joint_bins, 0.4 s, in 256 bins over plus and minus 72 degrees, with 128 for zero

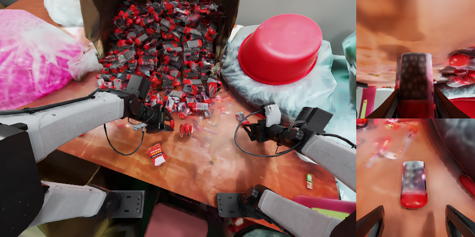R joints -33 78 29 -11 -33 -41, 285 -305 49, 65 23 -73, 31 -95 -3, 69. L joints -17 94 52 -32 39 -112, 271 34 72, 2 -67 -74, 100 -1 3, 38. Camera 54 1 555, 45 1 -89, 0 -100 0

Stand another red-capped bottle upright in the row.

128 128 128 127 128 128 179 128 128 128 128 127 128 70
